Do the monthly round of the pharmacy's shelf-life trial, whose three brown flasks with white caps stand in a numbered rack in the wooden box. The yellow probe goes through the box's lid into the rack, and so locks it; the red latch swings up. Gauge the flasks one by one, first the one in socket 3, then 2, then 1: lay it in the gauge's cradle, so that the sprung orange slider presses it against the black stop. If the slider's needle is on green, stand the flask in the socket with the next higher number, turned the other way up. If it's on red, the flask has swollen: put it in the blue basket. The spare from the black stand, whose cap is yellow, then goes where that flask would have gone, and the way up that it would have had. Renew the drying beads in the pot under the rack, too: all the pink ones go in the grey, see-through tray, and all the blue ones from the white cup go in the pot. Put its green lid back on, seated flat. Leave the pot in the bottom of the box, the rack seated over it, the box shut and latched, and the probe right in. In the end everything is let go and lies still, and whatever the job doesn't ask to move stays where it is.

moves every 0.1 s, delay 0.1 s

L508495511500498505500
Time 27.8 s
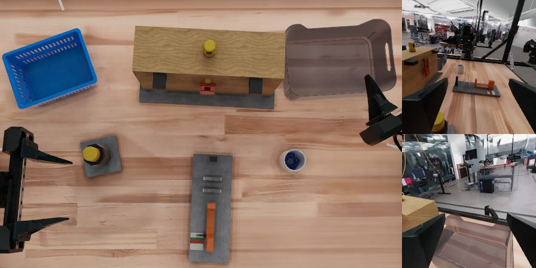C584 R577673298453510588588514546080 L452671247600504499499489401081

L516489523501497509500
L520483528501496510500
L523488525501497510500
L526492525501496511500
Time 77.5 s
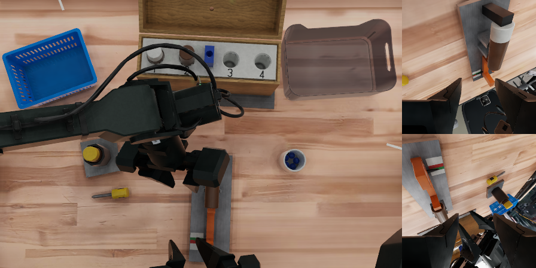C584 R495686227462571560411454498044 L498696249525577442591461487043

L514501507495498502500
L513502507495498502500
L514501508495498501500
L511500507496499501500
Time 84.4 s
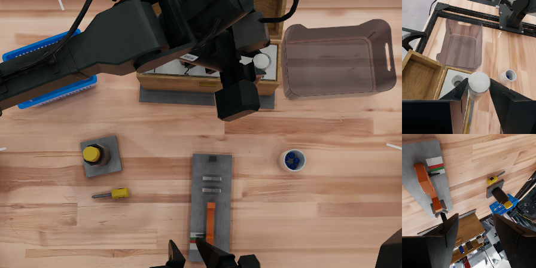C584 R495686227462571560411454498044 L526668297569572500512489401026

L507500510506504496490
L505501509505503497490
L504501507503502498490
L504500505503502498490
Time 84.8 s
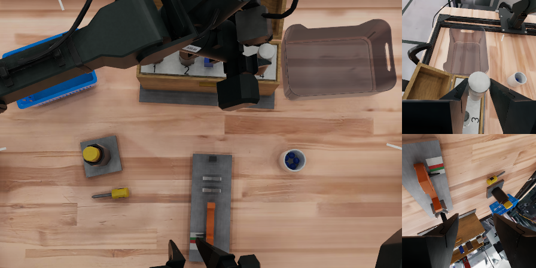C584 R495686227462571560411454498044 L529668301573569502507495400026

L504499505503502498490
L503500504503502499490
L503501505502501499490
L503500504502501498490
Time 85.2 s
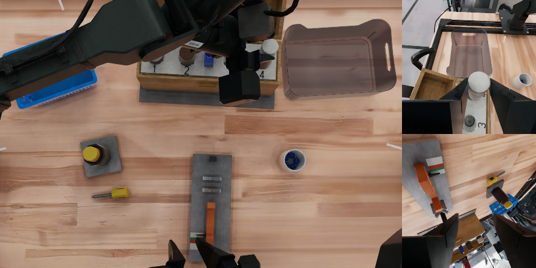C584 R495686227462571560411454498044 L530668302574567502505498400026

L502499503
hold
hold
hold
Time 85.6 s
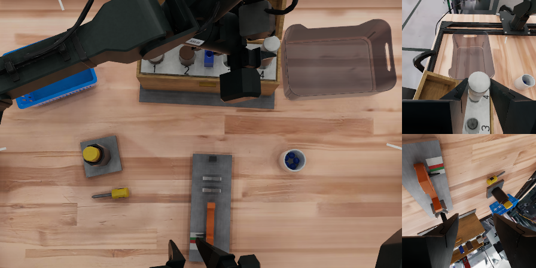C584 R495686227462571560411454498044 L530668303575566503504499400026

hold
L500506500
L500512500501501500490
L501519500
L501521500
L500522501
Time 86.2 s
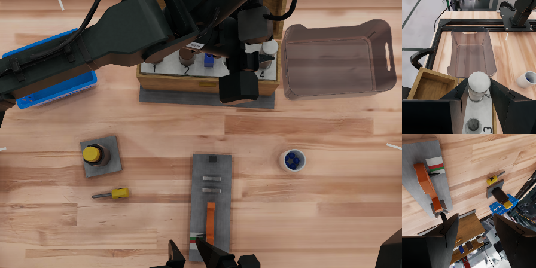C584 R495686227462571560411454498044 L530674303575566503503500400026

L500521500
L500517500
L501512500
L500508500
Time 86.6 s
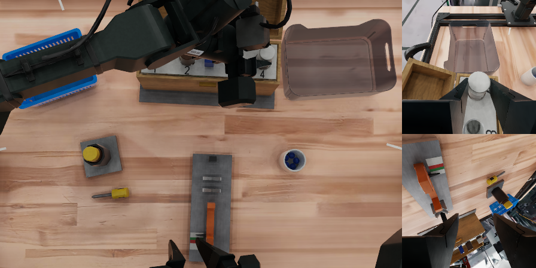C584 R495686227462571560411454498044 L530681303575566502503500400026

L500507500
L500507499
L500507500
L500506501
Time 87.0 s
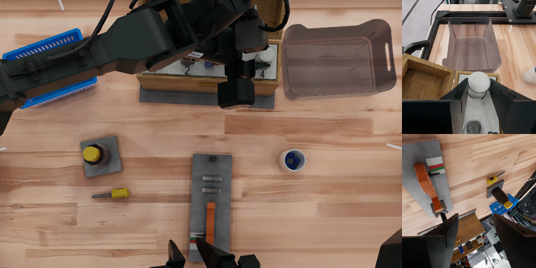C584 R495686227462571560411454498044 L530683303575566502503500400026

L500506500
L500506500
L500505500
L500502500500500500517
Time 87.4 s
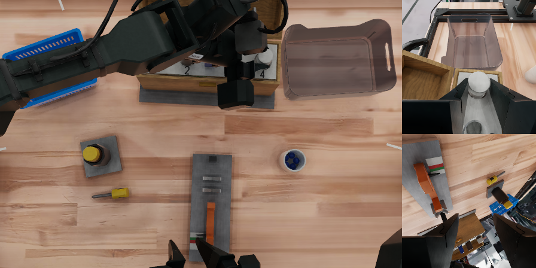C584 R495686227462571560411454498044 L530685303575566502503500400026

L500501500500500500517
L500501500500500500515
hold
hold
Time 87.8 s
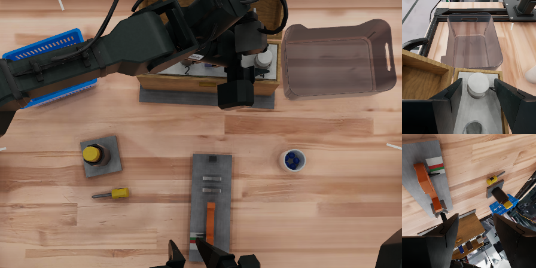C584 R495686227462571560411454498044 L530686303575566502503500400041

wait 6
L496484500
L491467500
L479473496
L469489491
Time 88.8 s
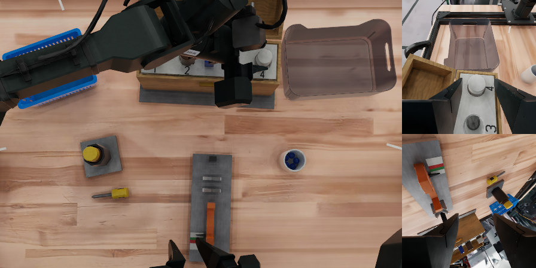C584 R495686227462571560411454498044 L526677303575566503503500400041

L464499489499502500500
L477499493
L477499500
L470502504500501500500
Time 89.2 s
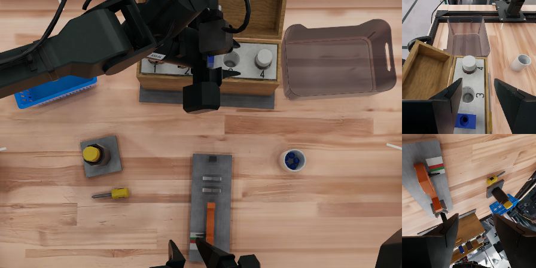C584 R495686227462571560411454498044 L516677300575566501502499400041

L465503506
L475500504
L480501504501501500500
L482502505
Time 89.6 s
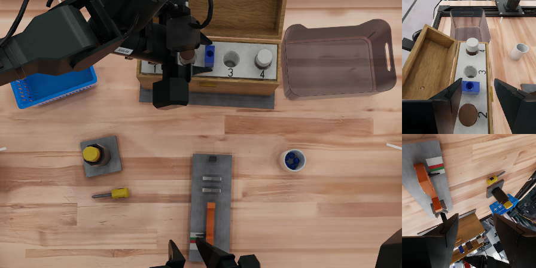C584 R495686227462571560411454498044 L504677301575566500501499400041

L482503506500501501500
L486501505
L489501504
L491501503
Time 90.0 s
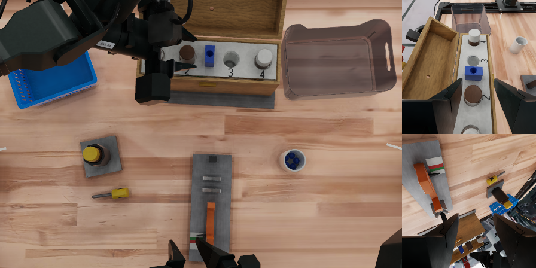C584 R495686227462571560411454498044 L498678304575566499500499400041

L493501502
L494501502
L495501501
L495500501501501500500
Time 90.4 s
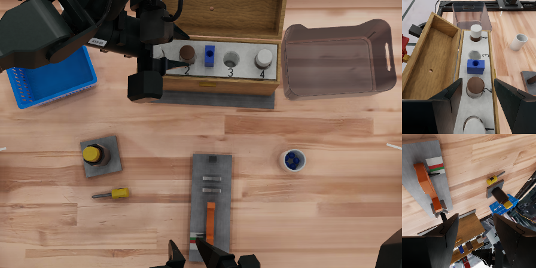C584 R495686227462571560411454498044 L496678304575566499500499400041

L495500501
L496499502
L497500501
L499500500
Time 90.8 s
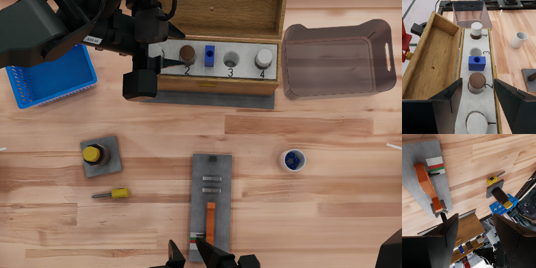C584 R495686227462571560411454498044 L494678305575566499499500400041

hold
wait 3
L503505501
L504510501
L505512499
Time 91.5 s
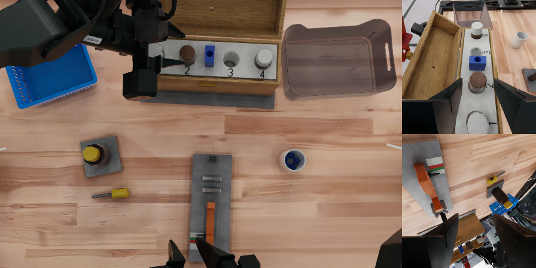C584 R495686227462571560411454498044 L495680305575566499499500400041

L503510499
L503507500
L502507500
L502505500
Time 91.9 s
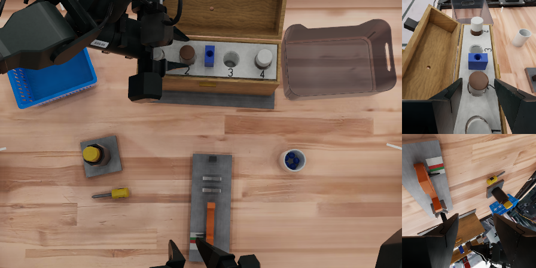C584 R495686227462571560411454498044 L496683305575566499498500400041

L502506500
L502506499
L502505500
L501505500
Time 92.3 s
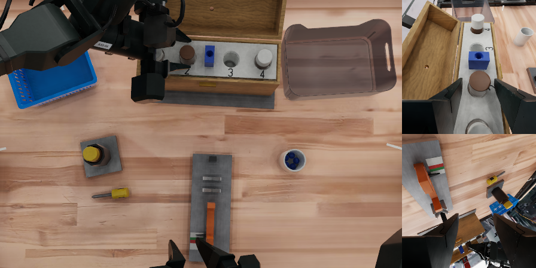C584 R495686227462571560411454498044 L497685305575566499498500400041

L500502500500500500460
L500501500500500500460
L500500500500500500471
L500500499500500500475
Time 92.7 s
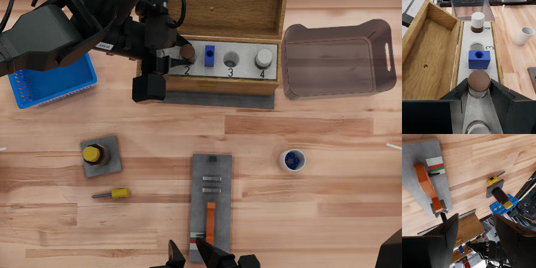C584 R495686227462571560411454498044 L497686305575566499498500400026

L500500500500500500475
L500501500500500500475
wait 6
L499483500
L499466500
L500455500
L500456499
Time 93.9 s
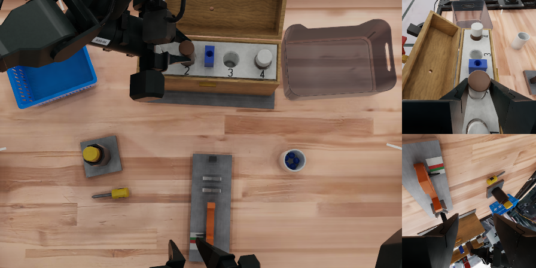C584 R495686227462571560411454498044 L497675305575566499498500400026

L500471496494495504490
L500486493488491508490
L501496490485489509490
L501500489486489510490
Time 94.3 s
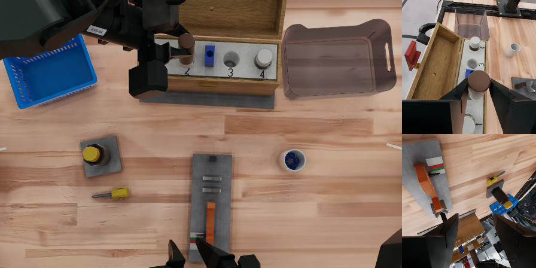C584 R495686227462571560411454498044 L497668303569572497509488401026

L502501487486489509490
L503502487486488509490
L504506485485488510490
L504507483485489510490
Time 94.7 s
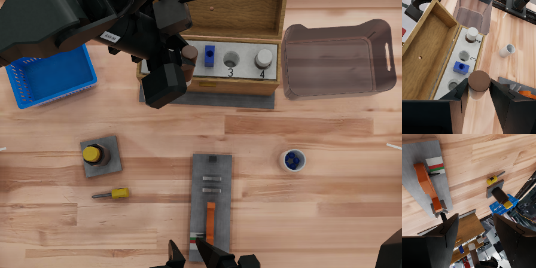C584 R495686227462571560411454498044 L498669297559580493527471408026

L504510482486489510490
L505510482486489510490
L506512481486488510490
L506513480486488509490
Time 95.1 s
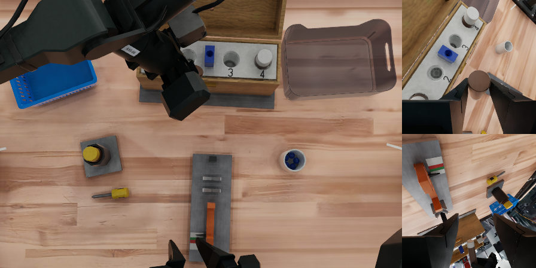C584 R495686227462571560411454498044 L500674290549586485546460421026

L507514479486489509490
L507516479485489510490
L507515478485489510490
L506517478485489510490
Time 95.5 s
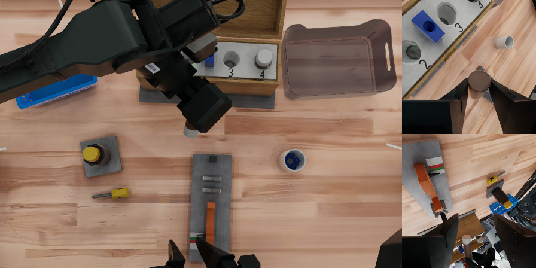C584 R495686227462571560411454498044 L503680281540588475564454438026

L506516478486489510490
L507516477486489510490
L507515477486488510490
L506516478486489510490
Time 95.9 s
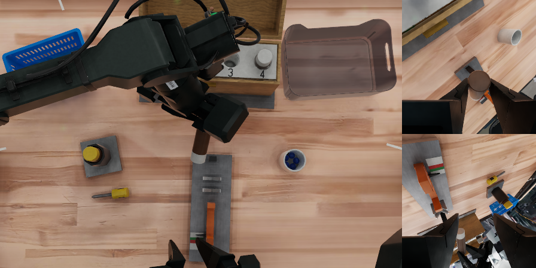C584 R495686227462571560411454498044 L505687272532588464579454459026

L504509487491493505490
L503507489493494504490
L503507488492494505490
L503507487491493506490
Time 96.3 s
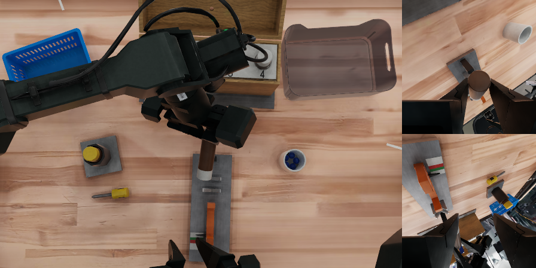C584 R495686227462571560411454498044 L507691266529585456586457473026

L502504492494496504490
L502504494496496503490
L502504494496496503490
L502503493495496503490
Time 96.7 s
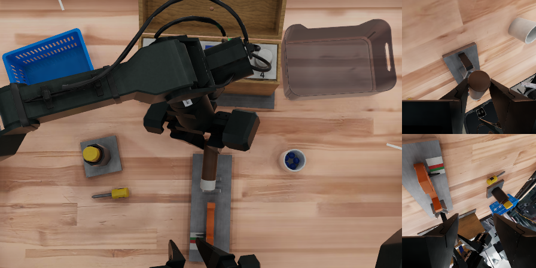C584 R495686227462571560411454498044 L507693263527583452590460482026

L501503494496498503490
L501502496497498502490
L502501496497498502490
L501502495497497502490
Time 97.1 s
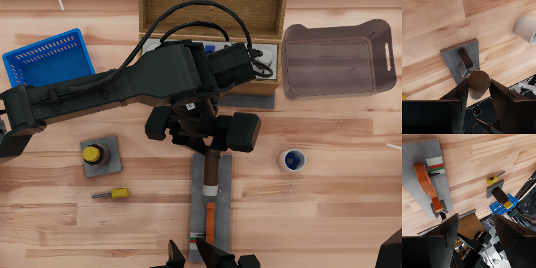C584 R495686227462571560411454498044 L508694261526582449592463486026

L501502496497497502490
L501501498
hold
hold
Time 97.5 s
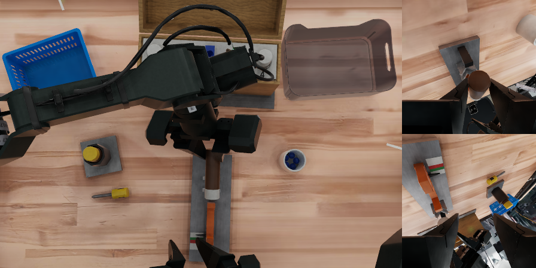C584 R495686227462571560411454498044 L508694260525581447593464490026

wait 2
L501509498
L501519495500501499490
L499516491
L499506488
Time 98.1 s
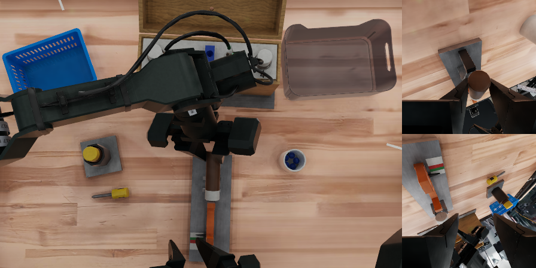C584 R495686227462571560411454498044 L508700258525581447592464489026

L500501487
L500501488
L500506491494500500490
L500510496490500501490
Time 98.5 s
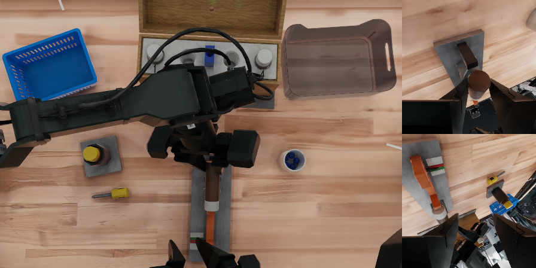C584 R495686227462571560411454498044 L508700254526580446592463490026

L499509500491500501490
L500506499493501500490
L500506500494500500490
L500506500494500501490
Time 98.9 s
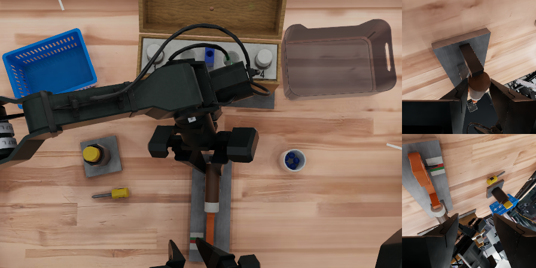C584 R495686227462571560411454498044 L508703254526573437593463494026

L500506500495500501490
L500504499496500500490
L500503501
L500502503
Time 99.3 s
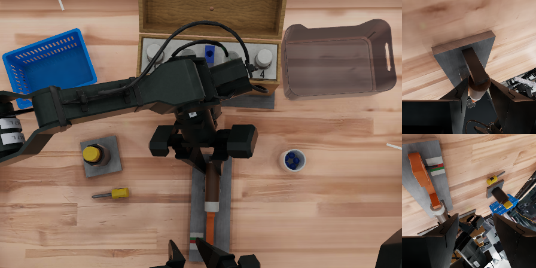C584 R495686227462571560411454498044 L508705254526570433593463497026

L500500504
L500501502500500501519
L500500500500501500519
L500501500500500500517
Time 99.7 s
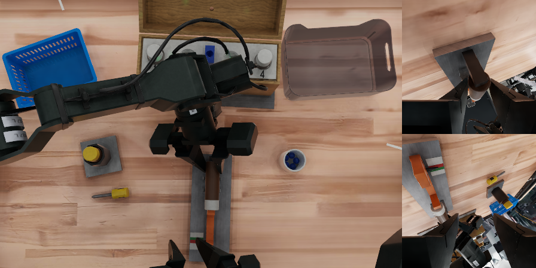C584 R495686227462571560411454498044 L508705255525569433593463497041

hold
hold
hold
hold
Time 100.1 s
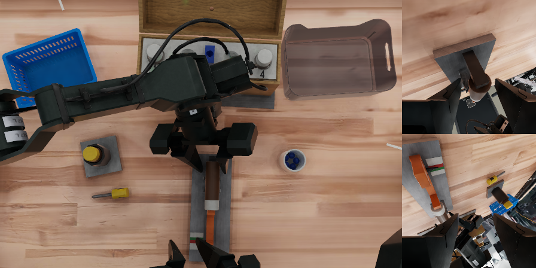C584 R495686227462571560411454498044 L508705255525569433593463497043

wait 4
L500500501507498502500
L500500501513496503500
L500500501516495504500
L500501501516495504500
L500501502517494505500
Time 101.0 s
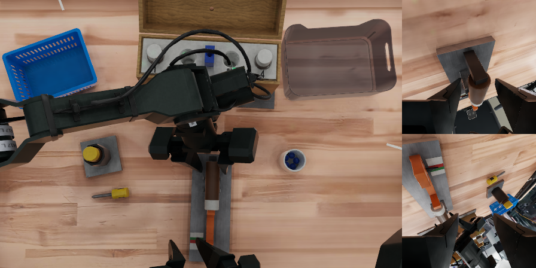C584 R495686227462571560411454498044 L508705255525582449595468495043

L500501501517494504500
L499501501516494504500
L499501501516495504500
L500501502517494505500
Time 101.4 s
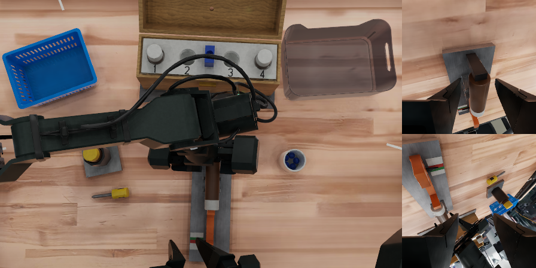C584 R495686227462571560411454498044 L508706255522593471597475495043

L500500501517494504500
L500499501516495504500
L500500500515495504500
L500500500509497502460
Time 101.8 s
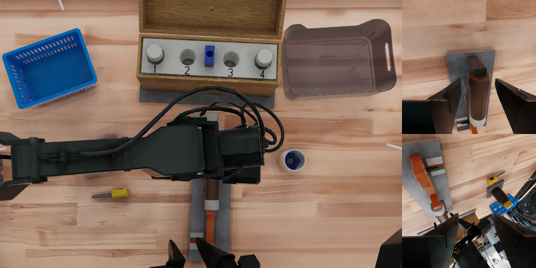C584 R495686227462571560411454498044 L507705255517598494598483496043

L500500500503499501460
L500501501500500500469
L500500500500500500475
L499500501500500500475
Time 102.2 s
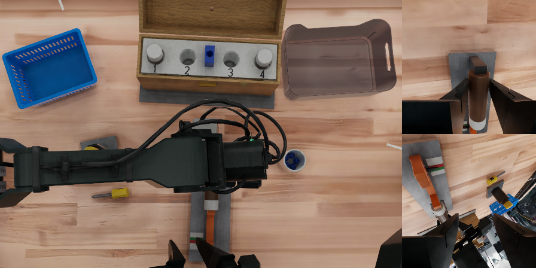C584 R495686227462571560411454498044 L508706255517599497599483497026

L500500501500500500475
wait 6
L500484500
L499468500
L488472509500504501490
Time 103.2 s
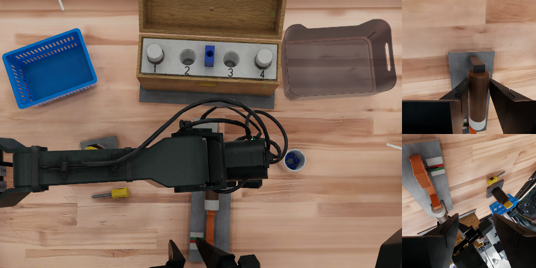C584 R495686227462571560411454498044 L507700255516599497599484497026

L475487517501508502490
L471497520501510503490
L471497519501511503490
L471495519501511503490
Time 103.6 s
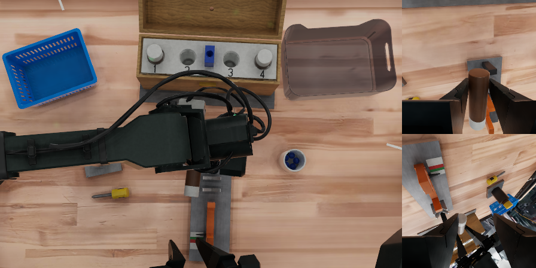C584 R495686227462571560411454498044 L497696263512599496598487485026

L471497519501511503490
L471498519500512503490
L470499520500512503490
L471499519501512503490
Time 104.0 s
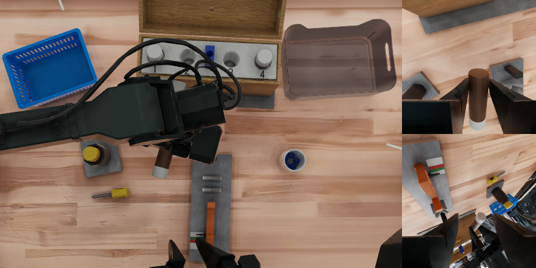C584 R495686227462571560411454498044 L485695271508600495595491469026

L471500519501512503490
L470500520501513502490
L470500520501512502490
L471501520501512502490
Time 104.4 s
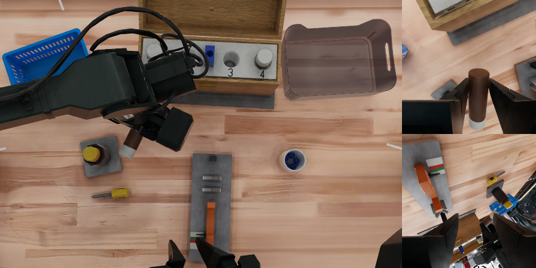C584 R495686227462571560411454498044 L473694279504600494588494454026

L471502521501513502490
L472502520501513503490
L471502520501513502490
L471502521501513502490
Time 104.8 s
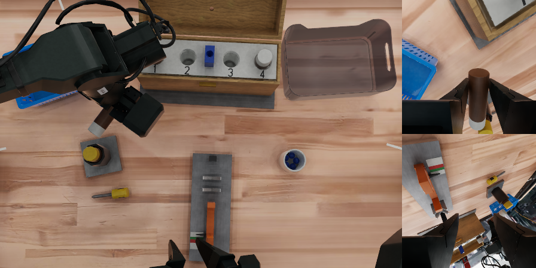C584 R495686227462571560411454498044 L462695287501600495579496439026

L471502520501512502490
L472502521501512501490
L472502521501512501490
L474502520502511501490
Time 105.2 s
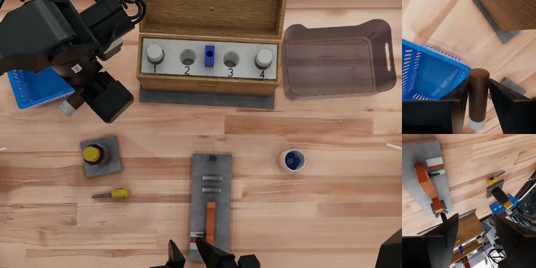C584 R495686227462571560411454498044 L450696296499600495568497427026

L483501512501508500490
L487500509501506500490
L487500510501506500490
L487501509501506501490
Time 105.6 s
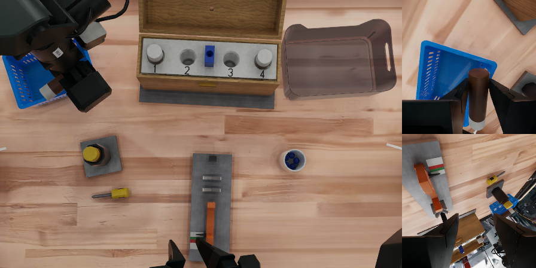C584 R495686227462571560411454498044 L444696301498600497560499420026

L490501507501505501490
L492500506500503500490
L494500505500503500490
L495500504
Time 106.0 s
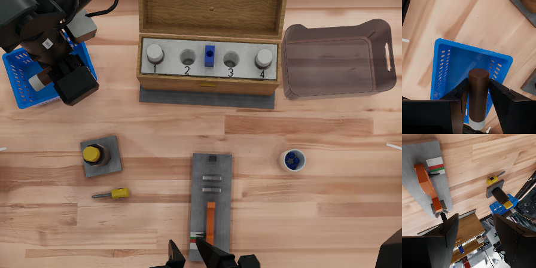C584 R495686227462571560411454498044 L440696304498600498556499417026

L496500503500502500490
L496501502
L496501502500502500490
L496500502
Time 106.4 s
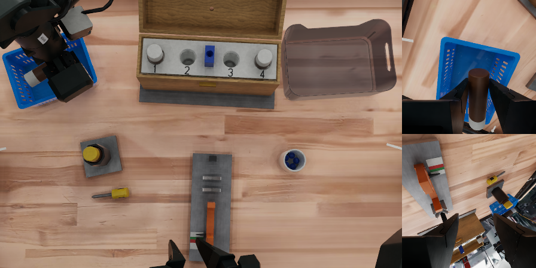C584 R495686227462571560411454498044 L439696305497600498555499416026

L497500502501502500490
hold
hold
hold
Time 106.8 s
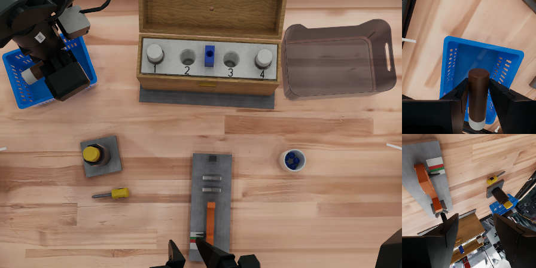C584 R495686227462571560411454498044 L438696306498600498553500415026

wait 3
L500512500
L501523500
L501519500
L500516500
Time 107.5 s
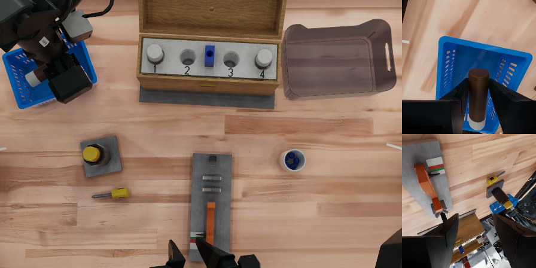C584 R495686227462571560411454498044 L438702306498600499553500415026

L501516501
L500517500
L501509500
L500507500
